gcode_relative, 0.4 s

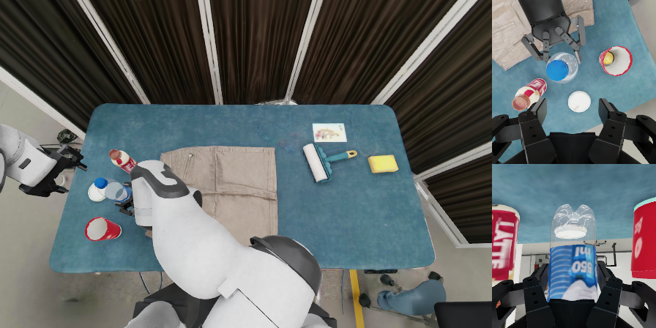R 403 428 109, 9 90 -42, -99 11 2, 57. L 403 473 295, -1 0 -100, -91 42 1, 62. Camera 264 -6 884, 35 1 -94, 8 -100 2

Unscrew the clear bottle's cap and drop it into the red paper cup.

T1 G91 G1 X0.5 Y8.4 Z-6.9 A-0.2 B0.0 C0.1 S17.3
T2 G91 G1 X0.7 Y-7.6 Z-6.5
